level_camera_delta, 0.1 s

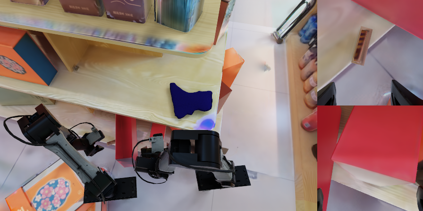R -27 914 263, -10 70 71, 99 -1 14, 98. L -343 1025 310, 46 85 27, 58 -6 -81, 57. Camera 1103, -2 88 47, 100 2 0

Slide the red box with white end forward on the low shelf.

R491500514506504502500 L499508513506503500499
